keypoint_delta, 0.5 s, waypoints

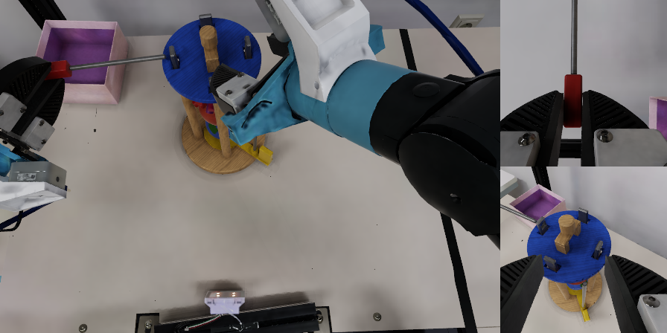R 5 314 231, -49 58 65, 80 0 60, 58. L -247 366 245, 43 -1 90, 1 100 1, 16. Camera 622, 1 94 33, 100 -1 0

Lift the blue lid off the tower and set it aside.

R488489511499491506491491501 L492500495501486500501517500
